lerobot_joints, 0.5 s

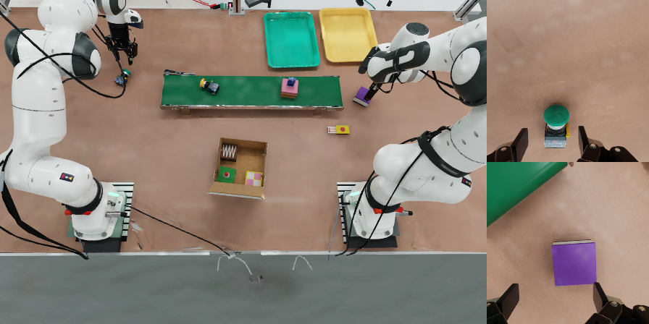R joints -25 5 18 -147 -7 152 -55, 443 -576 93, -1 -1 -100, 81 -59 0, 86. L joints -12 51 11 -73 -2 98 18, 621 502 72, -42 14 -90, -34 -94 1, 61. Camera -224 -12 1124, 33 -2 -95, -1 -100 1
{"right_j1.pos": -24.8, "right_j2.pos": 4.8, "right_j3.pos": 17.9, "right_j4.pos": -147.0, "right_j5.pos": -6.6, "right_j6.pos": 151.6, "right_j7.pos": -55.0, "right_grip.pos": 97, "left_j1.pos": -12.3, "left_j2.pos": 50.9, "left_j3.pos": 11.1, "left_j4.pos": -73.2, "left_j5.pos": -2.3, "left_j6.pos": 98.0, "left_j7.pos": 17.5, "left_grip.pos": 69}

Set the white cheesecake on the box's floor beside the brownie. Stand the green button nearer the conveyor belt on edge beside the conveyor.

{"right_j1.pos": -26.1, "right_j2.pos": 9.3, "right_j3.pos": 17.0, "right_j4.pos": -142.9, "right_j5.pos": -7.7, "right_j6.pos": 151.8, "right_j7.pos": -59.7, "right_grip.pos": 97, "left_j1.pos": -12.3, "left_j2.pos": 50.9, "left_j3.pos": 11.1, "left_j4.pos": -73.2, "left_j5.pos": -2.3, "left_j6.pos": 98.0, "left_j7.pos": 17.5, "left_grip.pos": 69}
